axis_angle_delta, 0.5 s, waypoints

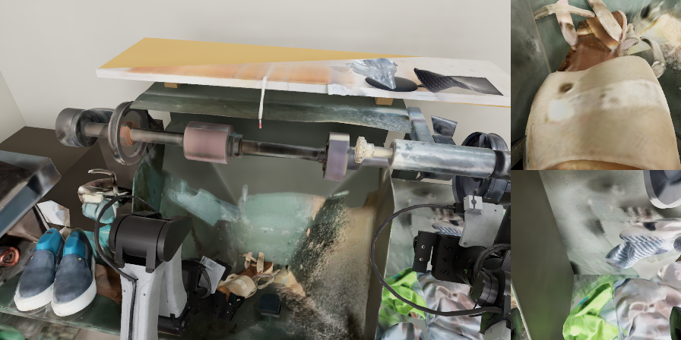R 273 -270 312, 83 2 -56, 2 -100 -1, 98. L 318 157 -43, 67 -44 -60, -41 -89 19, 93. Camera -155 -6 776, 77 14 -62, 19 -98 1

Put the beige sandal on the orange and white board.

right position: 0.0 0.0 0.0
left position: -4.0 0.6 15.8; rotation: -0.28 -0.84 -0.46 11.5; gripper: 5.2
